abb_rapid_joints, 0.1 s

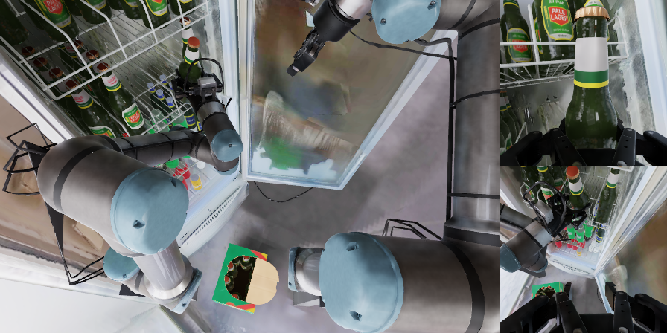R joints 88 -101 75 -72 -66 110, 414 -95 1278, 15 40 -90, 94 -34 1, 52. L joints -111 -99 -125 46 140 -170, 509 203 1159, 88 47 1, 47 -87 -16, 67. Camera -128 -7 1695, 51 1 -86, 5 -100 2
T_ROB_R: MoveAbsJ [88.1,-100.6,74.7,-72.3,-65.8,109.5], vmax, fine, tool0;
T_ROB_R: g_MoveTo 52.5;
T_ROB_L: MoveAbsJ [-111.3,-99.4,-125.4,46.3,139.7,-169.6], vmax, fine, tool0;
T_ROB_L: g_MoveTo 66.6;

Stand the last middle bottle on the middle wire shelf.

T_ROB_R: MoveAbsJ [86.3,-102.6,77.0,-71.6,-65.8,107.6], vmax, fine, tool0;
T_ROB_R: g_MoveTo 52.3;
T_ROB_L: MoveAbsJ [-108.4,-99.6,-125.1,46.6,137.2,-169.8], vmax, fine, tool0;
T_ROB_L: g_MoveTo 26.4;
